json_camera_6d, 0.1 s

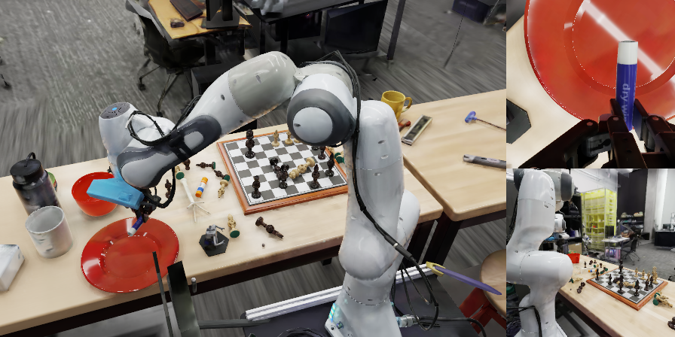R -299 131 1173, 1 77 64, -93 -22 29, 16. Camera 965, 0 -77 -64
{"arm": {"position": [-0.299, 0.131, 1.173], "rotation": [-0.365, 0.596, -0.716, -0.931, -0.221, 0.290], "gripper": 0.016}}

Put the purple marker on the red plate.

{"arm": {"position": [-0.339, 0.167, 1.175], "rotation": [-0.373, 0.595, -0.712, -0.928, -0.237, 0.288], "gripper": 0.000}}
